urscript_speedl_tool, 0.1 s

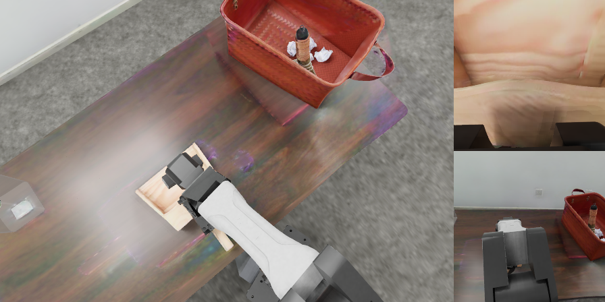R -31 723 -5, -16 98 -14, 77 21 60, 19. Camera 757, 0 97 25, 100 0 0

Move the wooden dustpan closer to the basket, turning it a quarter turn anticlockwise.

speedl(in_tool([0.000, 0.000, 0.000, 0.00, 0.00, 0.00]), a=5)
rq_move(255)
